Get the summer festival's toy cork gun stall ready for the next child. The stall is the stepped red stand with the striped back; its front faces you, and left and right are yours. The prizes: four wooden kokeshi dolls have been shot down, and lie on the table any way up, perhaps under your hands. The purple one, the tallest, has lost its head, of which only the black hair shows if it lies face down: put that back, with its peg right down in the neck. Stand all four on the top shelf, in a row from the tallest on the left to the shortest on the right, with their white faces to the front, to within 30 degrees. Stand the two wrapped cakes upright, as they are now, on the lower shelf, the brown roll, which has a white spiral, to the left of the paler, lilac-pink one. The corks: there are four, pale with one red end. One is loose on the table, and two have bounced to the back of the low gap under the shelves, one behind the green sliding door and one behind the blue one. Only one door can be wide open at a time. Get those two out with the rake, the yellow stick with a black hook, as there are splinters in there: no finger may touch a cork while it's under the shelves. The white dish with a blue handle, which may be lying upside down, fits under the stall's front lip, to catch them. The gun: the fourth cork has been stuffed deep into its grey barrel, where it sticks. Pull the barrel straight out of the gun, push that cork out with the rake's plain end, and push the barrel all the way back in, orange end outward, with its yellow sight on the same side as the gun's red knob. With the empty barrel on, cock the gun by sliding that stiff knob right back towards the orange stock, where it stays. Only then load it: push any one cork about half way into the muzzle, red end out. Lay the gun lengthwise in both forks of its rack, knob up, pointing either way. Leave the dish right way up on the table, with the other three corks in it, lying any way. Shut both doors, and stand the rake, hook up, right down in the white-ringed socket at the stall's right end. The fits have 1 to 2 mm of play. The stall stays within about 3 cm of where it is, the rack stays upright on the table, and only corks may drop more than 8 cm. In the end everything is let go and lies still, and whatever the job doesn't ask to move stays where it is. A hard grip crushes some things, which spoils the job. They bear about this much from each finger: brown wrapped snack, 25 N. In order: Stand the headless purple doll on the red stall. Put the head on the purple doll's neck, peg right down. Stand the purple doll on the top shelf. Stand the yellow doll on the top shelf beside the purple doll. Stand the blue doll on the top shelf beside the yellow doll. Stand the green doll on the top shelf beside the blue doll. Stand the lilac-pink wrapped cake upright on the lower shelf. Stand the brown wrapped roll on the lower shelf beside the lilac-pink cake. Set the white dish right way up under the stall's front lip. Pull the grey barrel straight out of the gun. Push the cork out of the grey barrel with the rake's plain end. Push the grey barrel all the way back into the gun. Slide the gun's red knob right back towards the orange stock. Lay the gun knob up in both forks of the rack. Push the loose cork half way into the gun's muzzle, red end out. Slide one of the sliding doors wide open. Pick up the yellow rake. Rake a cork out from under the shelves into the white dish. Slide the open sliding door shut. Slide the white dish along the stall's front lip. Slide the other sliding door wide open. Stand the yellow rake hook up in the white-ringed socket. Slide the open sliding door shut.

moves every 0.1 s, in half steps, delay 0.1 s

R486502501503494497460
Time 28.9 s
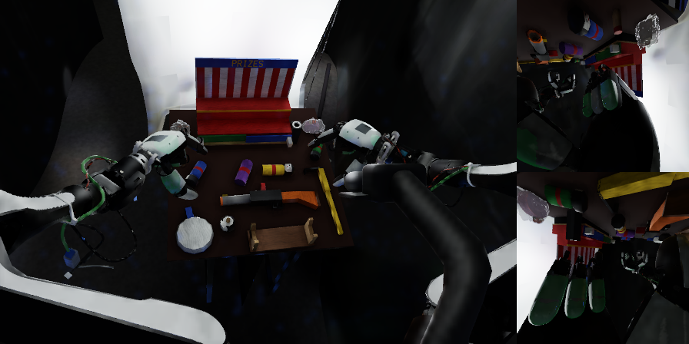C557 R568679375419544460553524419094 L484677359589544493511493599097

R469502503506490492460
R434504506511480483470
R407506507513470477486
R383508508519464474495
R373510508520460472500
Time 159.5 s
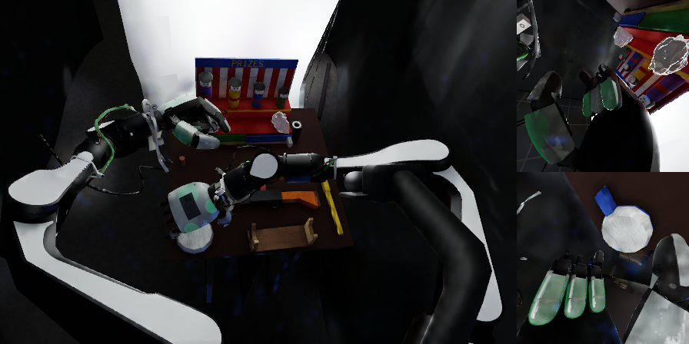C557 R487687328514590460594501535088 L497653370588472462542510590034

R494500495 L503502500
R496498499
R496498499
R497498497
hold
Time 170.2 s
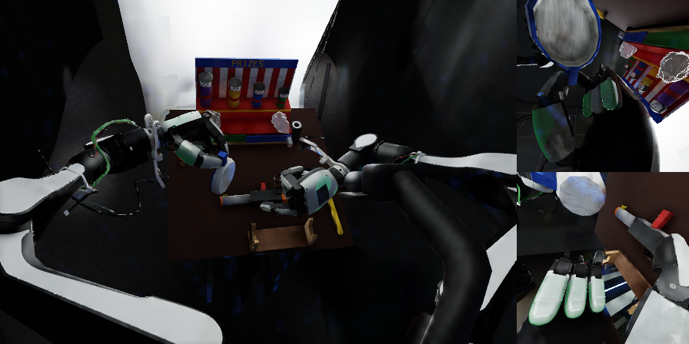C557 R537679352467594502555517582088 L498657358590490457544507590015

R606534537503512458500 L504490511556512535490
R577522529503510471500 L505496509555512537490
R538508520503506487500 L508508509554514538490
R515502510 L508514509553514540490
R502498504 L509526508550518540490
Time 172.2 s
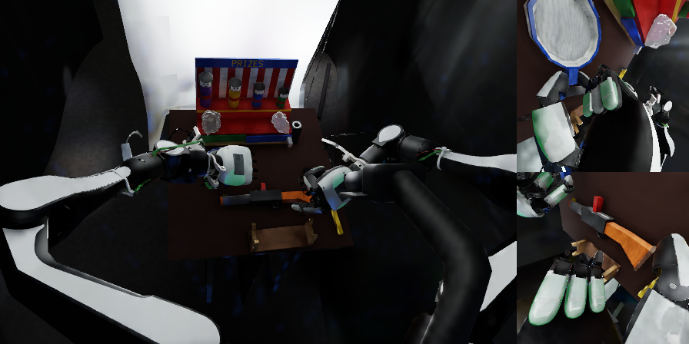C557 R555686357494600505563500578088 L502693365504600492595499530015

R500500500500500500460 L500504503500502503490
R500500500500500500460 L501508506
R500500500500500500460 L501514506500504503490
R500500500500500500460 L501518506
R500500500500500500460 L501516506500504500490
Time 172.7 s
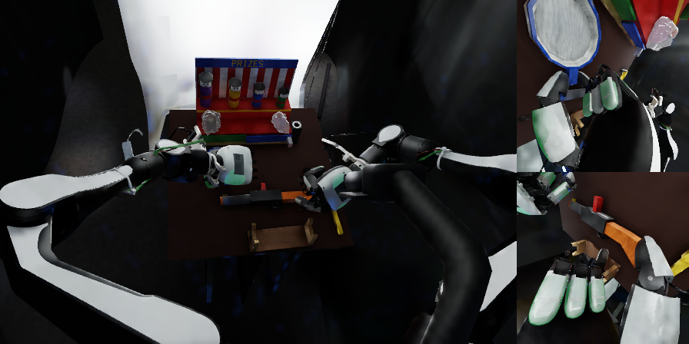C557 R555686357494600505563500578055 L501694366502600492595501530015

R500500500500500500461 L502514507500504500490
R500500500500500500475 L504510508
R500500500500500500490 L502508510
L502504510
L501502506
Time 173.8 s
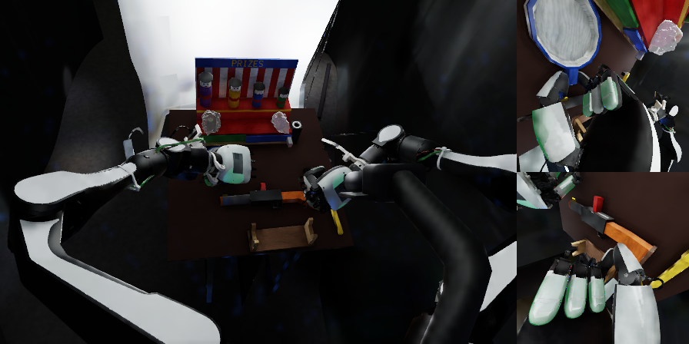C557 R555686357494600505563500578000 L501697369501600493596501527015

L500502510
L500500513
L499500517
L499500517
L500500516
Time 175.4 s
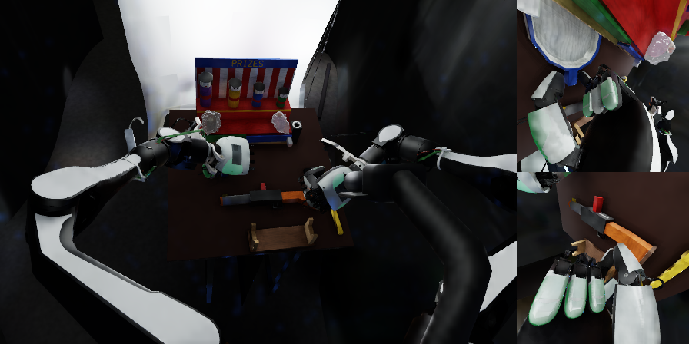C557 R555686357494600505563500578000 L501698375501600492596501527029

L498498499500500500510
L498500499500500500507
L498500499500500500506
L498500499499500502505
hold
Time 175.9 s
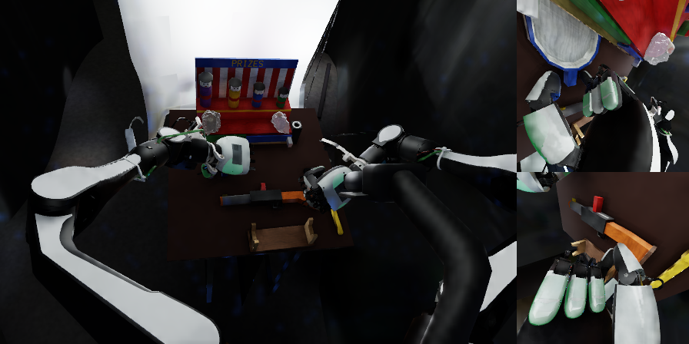C557 R555686357494600505563500578000 L500698375501600492596501527037

hold
hold
L500488497
L501478496
L501460493
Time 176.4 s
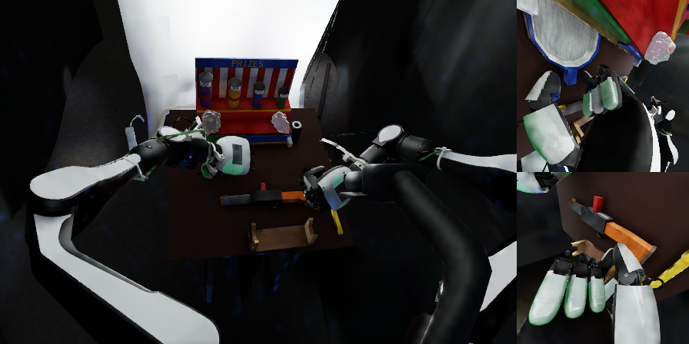C557 R555686357494600505563500578000 L501697375500600492596502527037

L499450492
L499454492504492498500
L501466493507484498500
L507474482505466497500
L511474473505452497500
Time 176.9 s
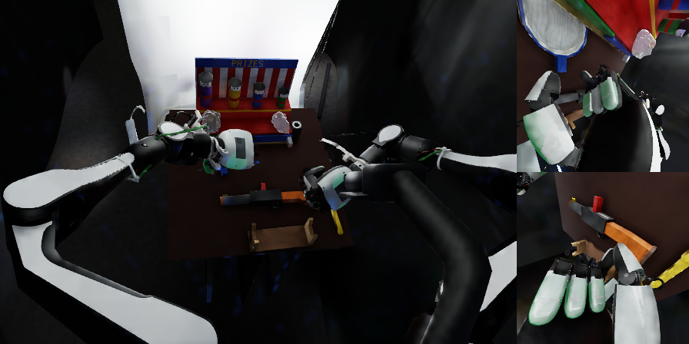C557 R555686357494600505563500578000 L502688373502600494594500534037

L516474464504442498500
L517478460503436497500
L521484461503434497500
L525488463504436498500
L527498460500436500500
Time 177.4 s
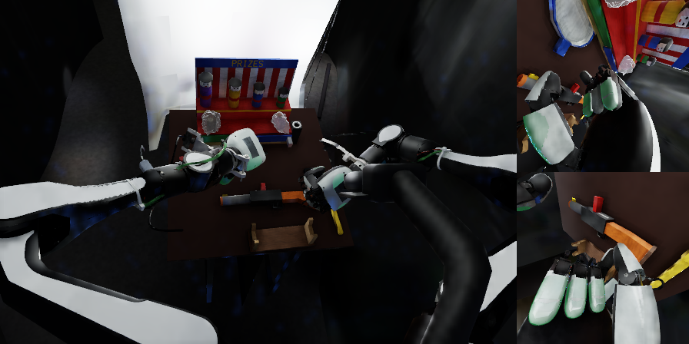C557 R555686357494600505563500578000 L505683367507600499569496572037

L534504458497436500500
L540512457496436505500
L544516458497436507500
L549522462497438510500
L552526465499442514500
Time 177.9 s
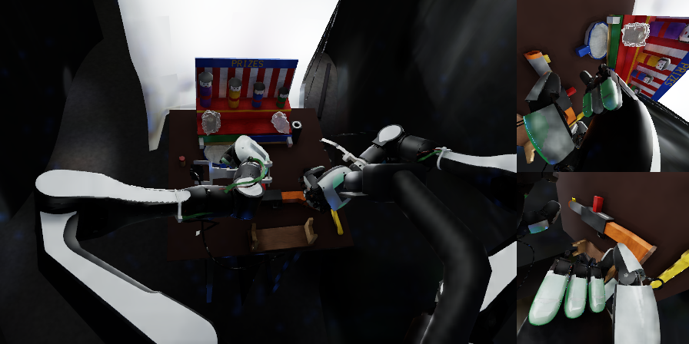C557 R555686357494600505563500578000 L507685359503600501515499599037

L547522474500458513500
L542518480501474508500
L529510490499488504500
L514504496
L507502501
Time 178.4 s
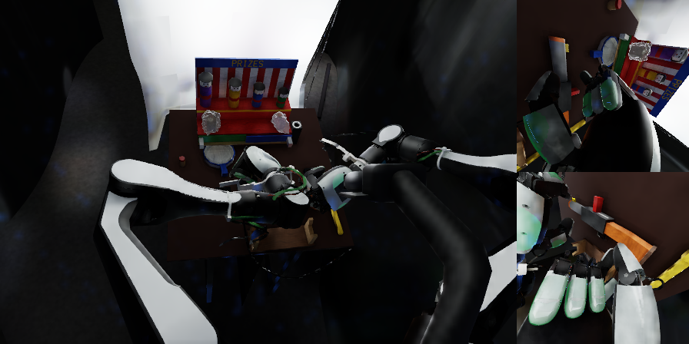C557 R555686357494600505563500578000 L513688355495600500488500599037

hold
hold
hold
hold
R501510498 L498510499501498498500
R501520498 L497522497501496498500
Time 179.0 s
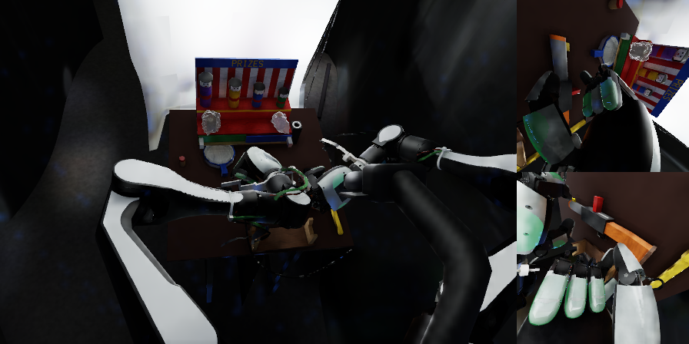C557 R555686357493600505563500578000 L514688355495600500487499599037

R501528498 L497534495
R500534497 L497536495
R498532496 L499532494499498502500
R498524496 L500524497
R498520496 L501518498
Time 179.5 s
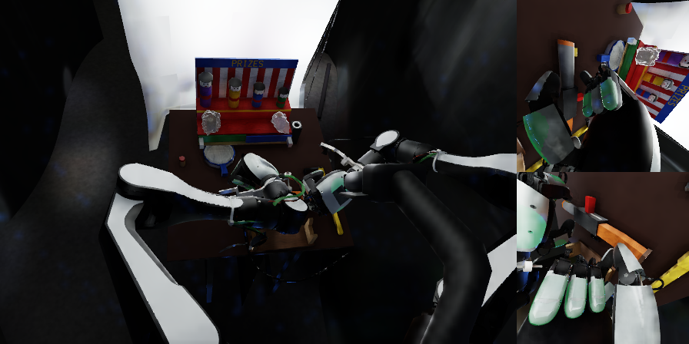C557 R556691358493600505563500577000 L513695354495600500484499599037

R497518497 L503514500
R497520497 L503512500
R497520497 L503512500
R497522497 L503508500
R497526497 L500504500
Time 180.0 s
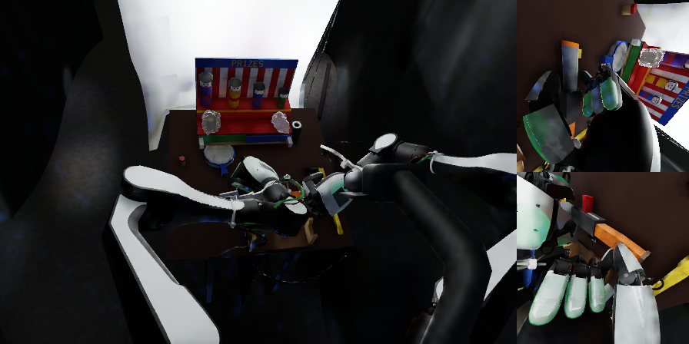C557 R556692358492600505563502578000 L513697354495600500484499599037

R497526497
R497524497
R496524499501500493500
R497524497501500493500
R496524499502500494500
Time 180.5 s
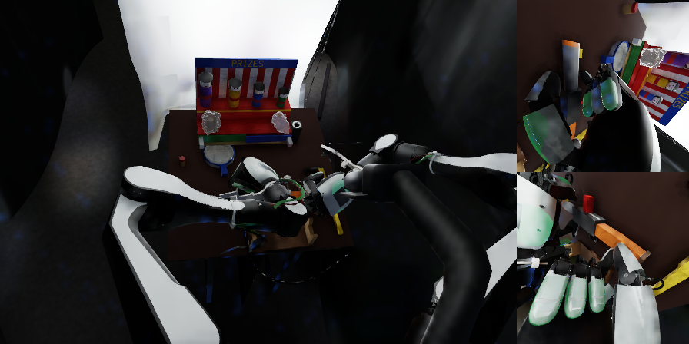C557 R556692358490599504563503578000 L513698354495600500484499599037

R497524497502500494500
R497524497502500494500
R496524499502500494500
R497524500502500494500
R497524500502500494500 L500500500500500500460
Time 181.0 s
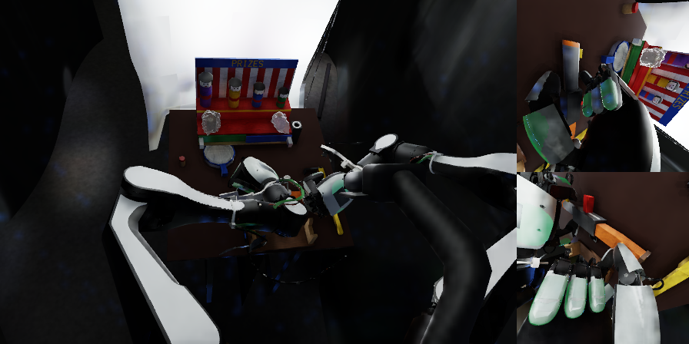C557 R556692358490599504563503578000 L513698354495600500484499599037

R497524497501500493500 L500500500500500500460
R497524497501500493500 L500500500500500500474
R497524497502500494500 L500500500500500500484
R497524497502500494500 L500500500500500500484
R496524499501500493500 L500500500500500500484
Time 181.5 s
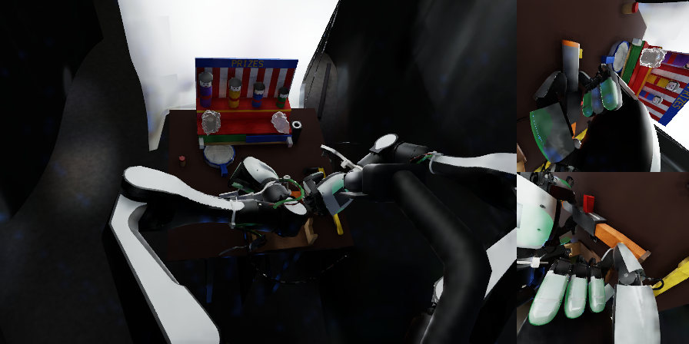C557 R556692358490599504563503578000 L513698354495600500484499599021

R497524500501502493500
R496524499502502494500
R497524497502500494500
R497524500503500493500
R499524502503502493500
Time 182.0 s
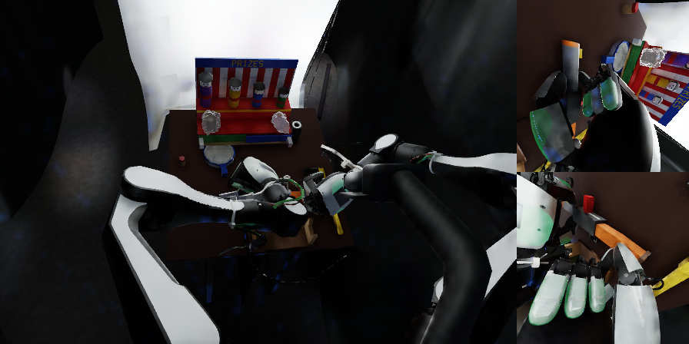C557 R556692358490599504563503578000 L513698354495600500484499599021

R499524502503502493500
R499524502503502493500
R499524502502500494500
R499524502502500494500
R499524502501500493500
R497524497501500493500
R497524497501500493500
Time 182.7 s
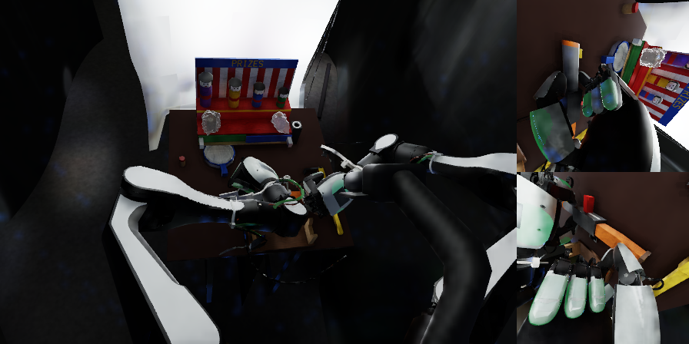C557 R556692358490599504563503578000 L513698354495600500484499599021

R497524497502500494500
R496524499502500494500
R497524497502500494500 L496500499
R498524499502500494500 L491500498
R497524500501502493500 L478500498
R498524499501502493500 L470500496
R498524499502500491500 L463500495
R498524499503500493500 L460500496
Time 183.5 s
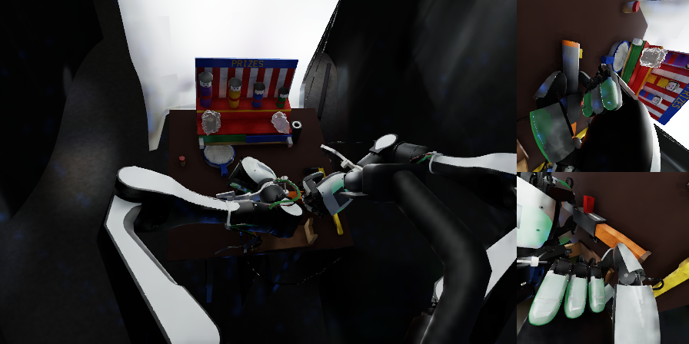C557 R556692358489599504563504577000 L511698354497600501486499599021

R500524500503500493500 L468500498
R502524501503502493500 L476500498
R502524501503502493500 L480500499
R502524501503500493500 L481498498
R502524501501500493500 L483498499
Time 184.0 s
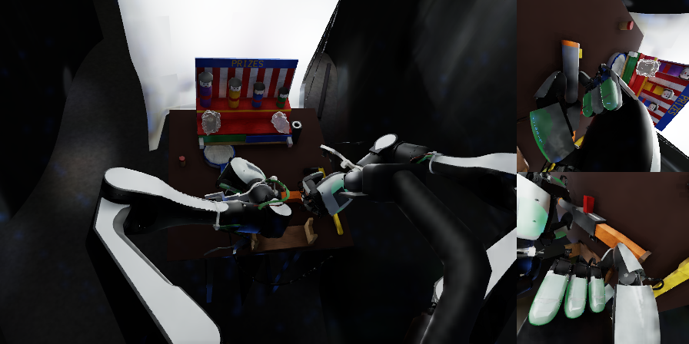C557 R556692358490599504563503577000 L505698353495600500484499599021

R500524500501500493500 L483498499
R497524497501500493500 L483500499
R498524496501500493500 L488500498
R498524496502500494500 L493500499
R498524499502500494500
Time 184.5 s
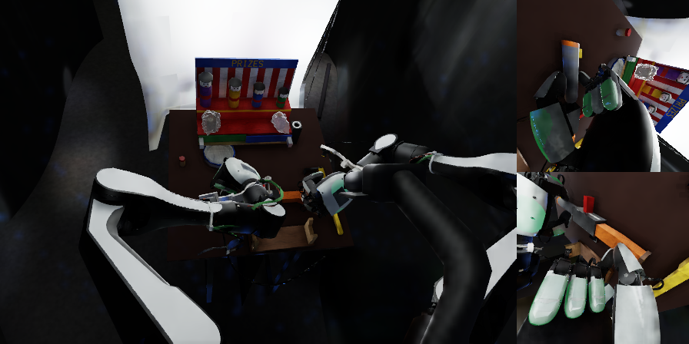C557 R556692358490599504563503577000 L502698353495600500484499599021

R500524500501500493500
R500524500501500493500
R498524496501500493500
R498524496501500493500
R498524499502500491500
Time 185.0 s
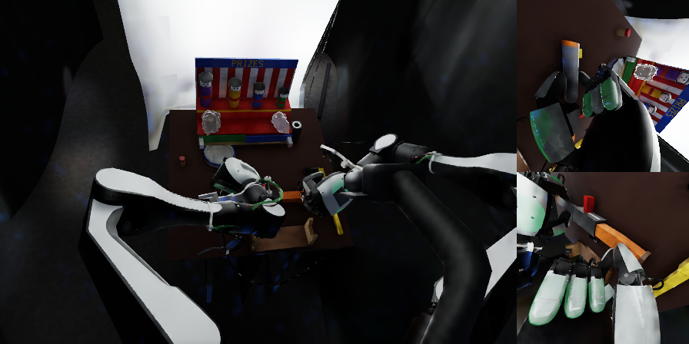C557 R556692358489599504563503578000 L502698353495600500484499599021

R500524500502502491500
R503514500503502493529 L500486500
R507504501503502493529 L500472500
R517486501502500494524 L499458502
R530470504502500494516 L497448503
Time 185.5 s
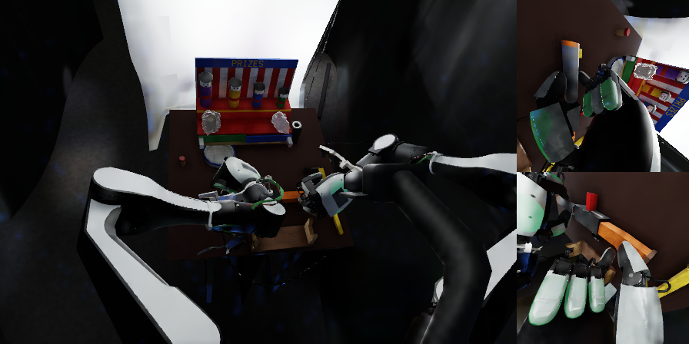C557 R555692356490599504562503578014 L502696352495600499485500599021

R536466506504504495511 L496462502
R530462504503504500508 L496480502
R527466489503514503506 L497494500
R529466480505524504505
R539470467507536503505
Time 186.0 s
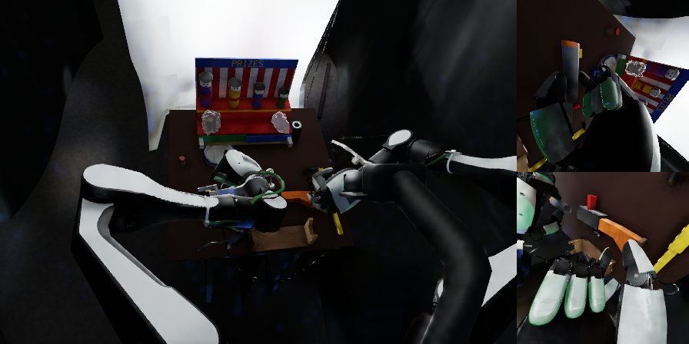C557 R561685356492599506568501574022 L502690352496600500484499599021

R553474463509542502500
R557484461504544501500
R556494463504542498500
R550508463503538497500
R544516461500534497500
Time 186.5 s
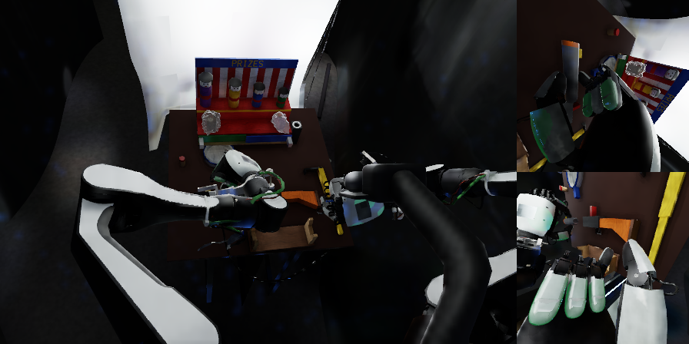C557 R569680350489598518587500549023 L502690352495600500484499599021

R540526460500534500500
R538534459499536502500
R530536460496530502500
R519534464494524501500
R507522475496512502500
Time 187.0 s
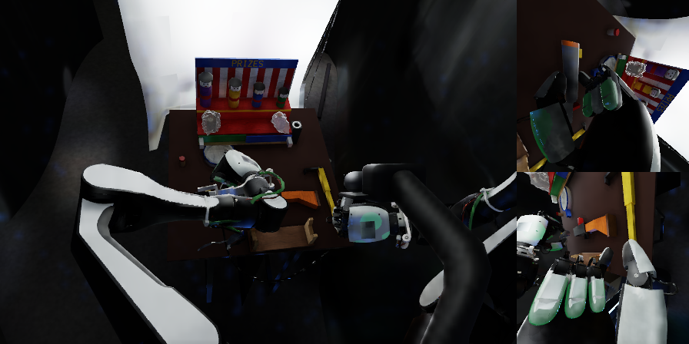C557 R578685344495597526597498524023 L502690352495600500484499599021

R500512484496504502500
R496504492
R498502496
hold
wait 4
R496506512
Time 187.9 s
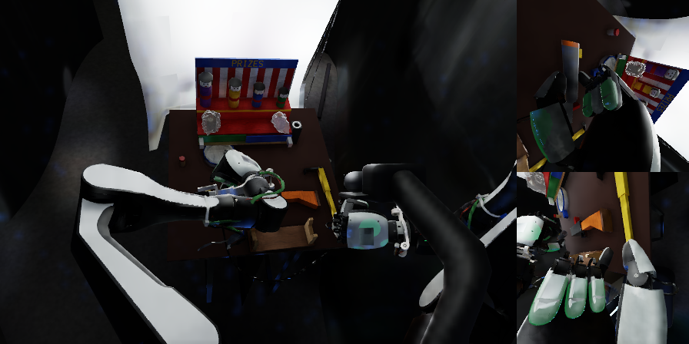C557 R579687342495597524598500521023 L502690352495600500484499599021

R491514521
R485526531
R487532536
R489530530
R493530515
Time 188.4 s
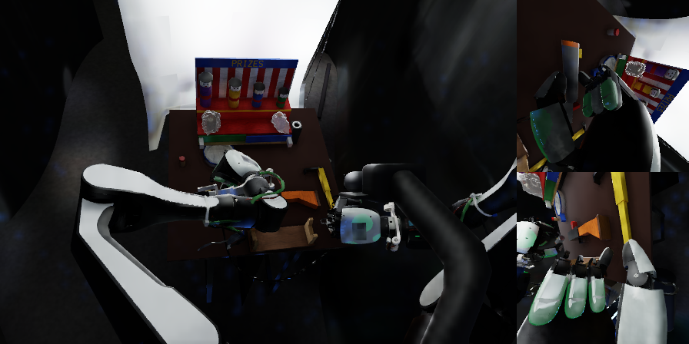C557 R577691346495597524598500520023 L502690352495600500484499599021

R495528506
R497528500
R497524500
R499520502
R499518502
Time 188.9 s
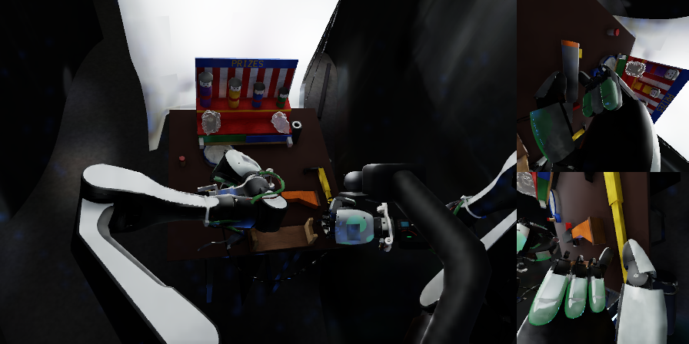C557 R576697348495597523598500521023 L502690352495600500484499599020

R500518500
R500520500
R501518498
R501518498
R503518497495504496500
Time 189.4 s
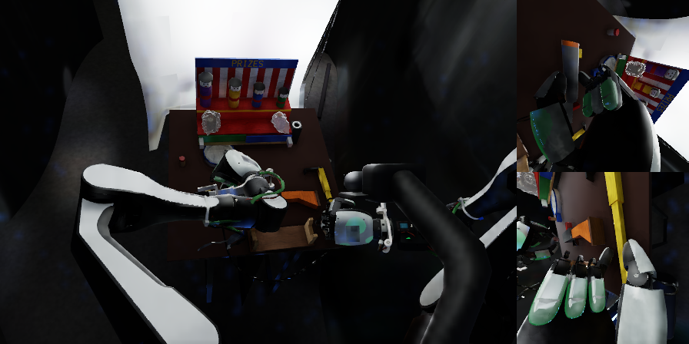C557 R575698348493596526598502522023 L502690352495600500484499599020

R504518498495504496500
R504518498495502496500
R503518497497502495500
R504518498497502495500
R504518498497502495500
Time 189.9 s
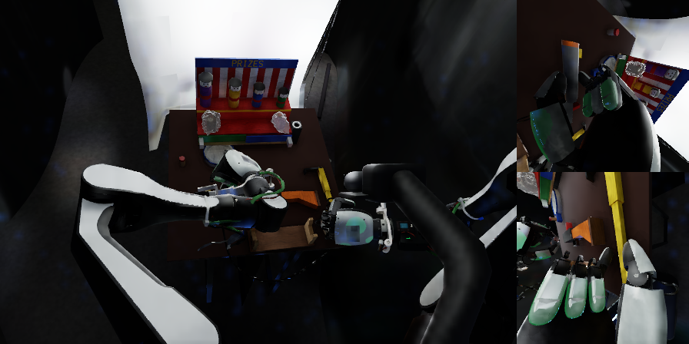C557 R575698348492596526598502522023 L502690352495600500484499599020

R504518498495502496500
R504516498495502496474
R505516497497504495474
R507512495495502493485
R507506495495502496494
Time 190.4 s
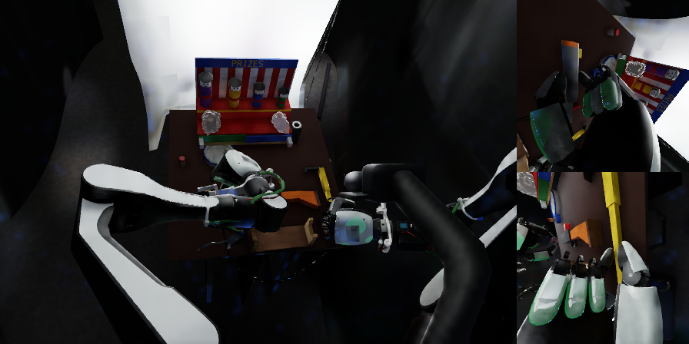C557 R576698349493596526598501521010 L502690352495600500484499599020

R507506498498502496494
R504506498498500496494
R504504498
R503504500
R503498500
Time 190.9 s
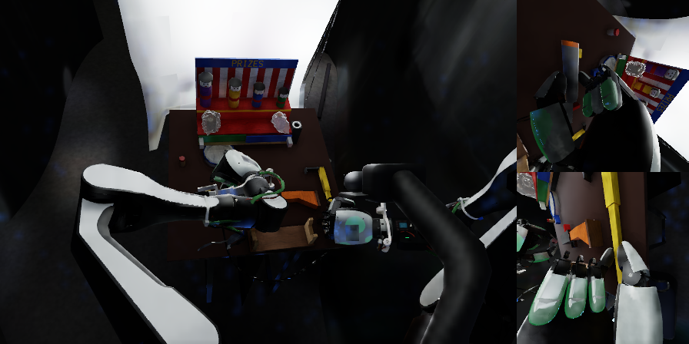C557 R576698349494597525598501520010 L502690352495600500484499599020

R503492500
R500476500
R499460502
R498454506
R500454510
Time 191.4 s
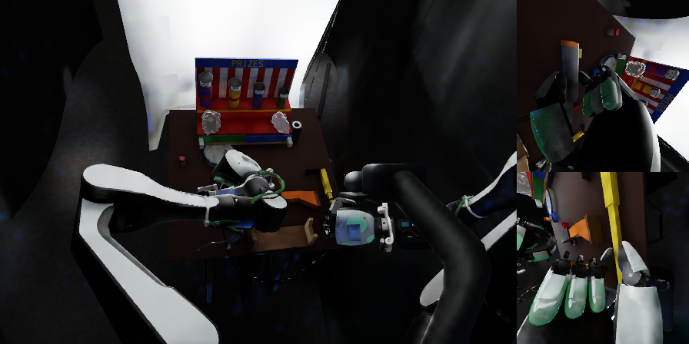C557 R576696347497598522598499520010 L502690352495600500484499599020

R501468508
R499480507
R498488506
R497492503
R497494503
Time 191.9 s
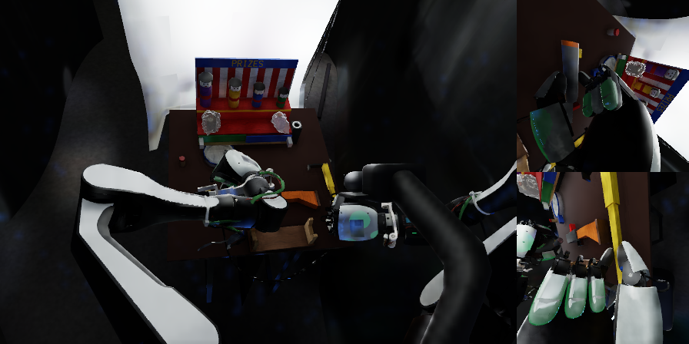C557 R577692348497597523598498520010 L502690352495600500484499599020

R497494503
R499494502
R499496502
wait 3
R483484499494504511494 L502492504498494496490
R468468498488508521494 L505486507496488492490
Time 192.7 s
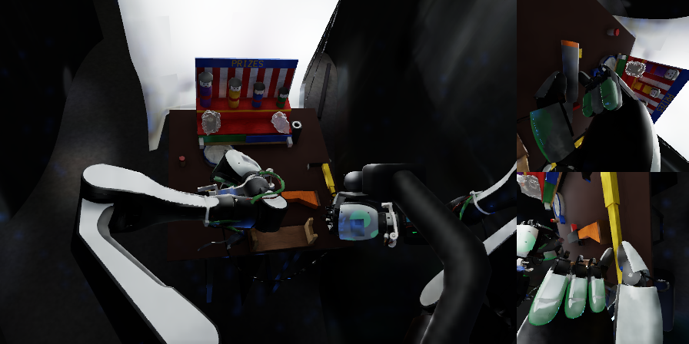C557 R576691348496597522598500520010 L502690352496600499484500599020

R437438495479512539494 L509470515493478487490
R417418492471514551494 L510458523490470481490
R405406490465516556494 L507448529489468478490
R406408486457516556494 L505442532489468476490
R411418482451516551494 L499444533489470476490
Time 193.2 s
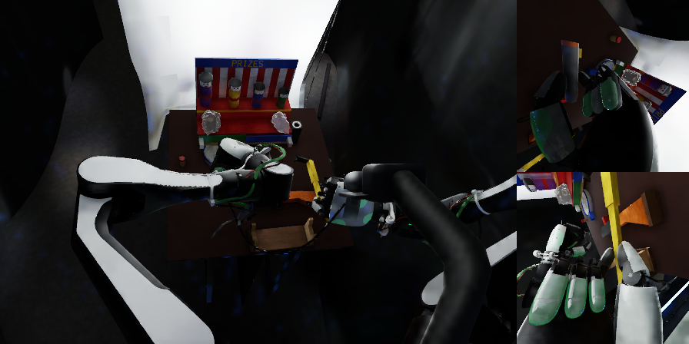C557 R561678345466594502594533506010 L504684354508599491468512594020

R414426479447514547494 L491446534488470477490
R418438480443512541494 L485448534486474476490
R422444478440512536494 L485450534486476473490
R426452476438510532494 L485454534489476473490
R429458473435506530494 L485458531489478473490
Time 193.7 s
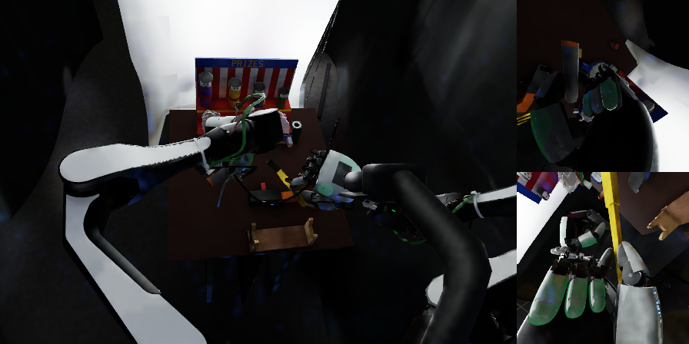C557 R540660340430563466572560465010 L502671360533592481452534581020

R433464474432504527494 L487462528489482473490
R436468477430504523494 L489464530488482470490
R444476477429504517494 L492466529491482470490
R446480477428502516494 L495470529491482470490
R451490481427500510494 L497474526490484471490
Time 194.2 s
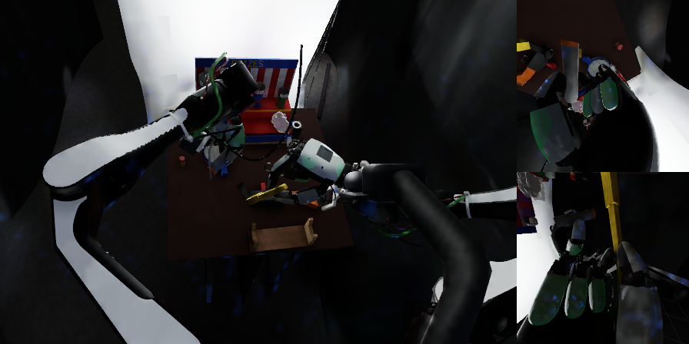C557 R527653336419523446558545432010 L501663365554581477452552570020

R456496485427500508494 L503476525490486471490
R463508488425500501494 L508480525490486471490
R469516493426502496494 L515482523489486473490
R477526497425502491494 L522488520487486474490
R480532496425502488494 L530490520487486474490
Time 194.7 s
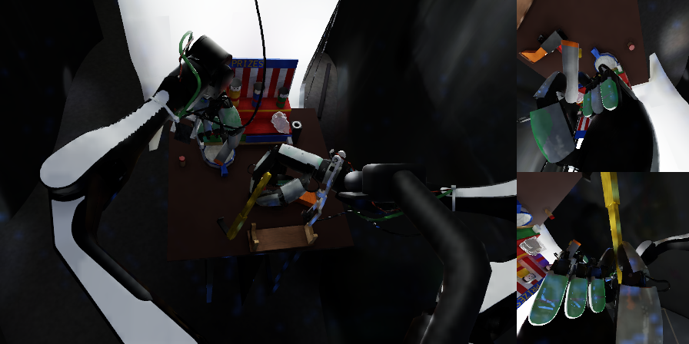C557 R518652332416479449553491416010 L503658369576561477460571558020

R487542500426502486494 L539498516485488477490
R492544501427502485494 L544504512484488479490
R502550501425498478494 L554512510480488481490
R504550501419496473494 L559516507480488481490
R512550502432496473494 L567522503477488484490
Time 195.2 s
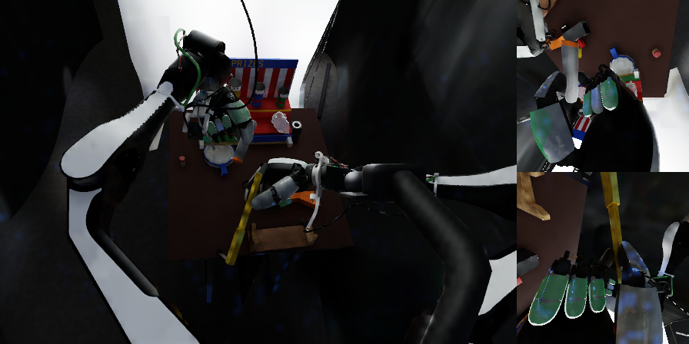C557 R516660333412463470547441435010 L511657371587544478469584544020

R516544500441498478494 L571524498476488485490
R511526509455500489494 L559522497480492489490
R508514519469500493494 L547518497485494493490
R504504521485500496494 L525512497493496497490
R503500518494500498494 L510506500
